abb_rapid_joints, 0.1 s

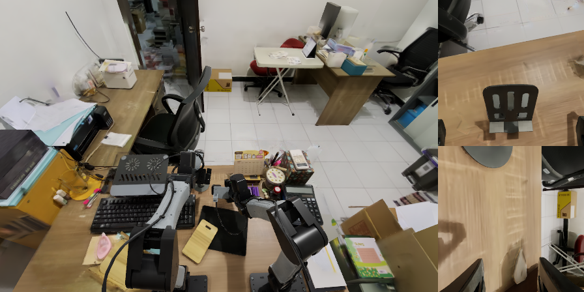R joints 24 98 40 21 0 -75, 393 -11 62, 73 31 -61, 64 0 77, 41. L joints -6 86 60 -22 4 4, 407 126 158, 66 -14 -74, -20 -98 1, 98. Camera -63 52 849, 68 -3 -74, -3 -100 1
T_ROB_R: MoveAbsJ [23.6,97.7,39.6,20.6,0.4,-74.9], vmax, fine, tool0;
T_ROB_R: g_MoveTo 41.3;
T_ROB_L: MoveAbsJ [-5.6,86.0,60.5,-22.3,4.3,4.0], vmax, fine, tool0;
T_ROB_L: g_MoveTo 98.2;

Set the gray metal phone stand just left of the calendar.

T_ROB_R: MoveAbsJ [23.6,97.7,39.6,20.6,0.4,-74.7], vmax, fine, tool0;
T_ROB_R: g_MoveTo 40.0;
